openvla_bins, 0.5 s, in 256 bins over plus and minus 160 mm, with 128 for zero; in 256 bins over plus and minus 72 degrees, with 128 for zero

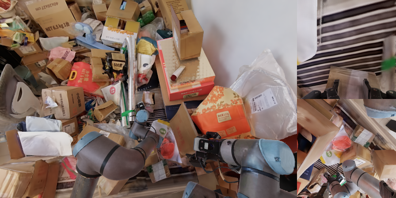R 188 205 607, -39 23 89, -63 64 -44, 88. L -15 118 1183, 8 4 100, -99 -12 8, 46. Camera 1115, 0 -56 -83

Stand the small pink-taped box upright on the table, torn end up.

128 128 128 128 128 128 255 133 98 149 128 128 128 131
